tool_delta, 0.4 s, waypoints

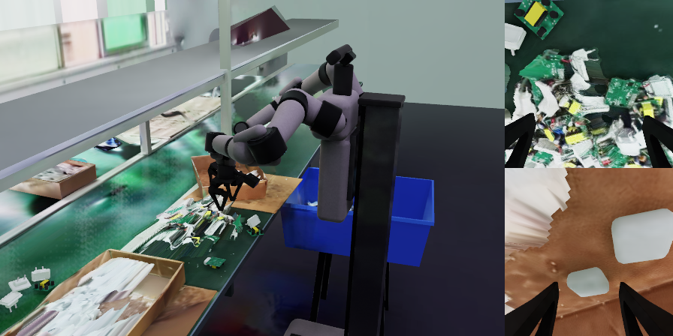R -149 796 2011, -36 91 21, -55 -2 -84, 51. L -84 696 1574, -1 100 -2, -37 -3 -93, 90. Camera 823, 0 34 94, 100 0 0

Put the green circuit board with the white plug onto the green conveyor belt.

R498502501499499499502 L500500500500500500499
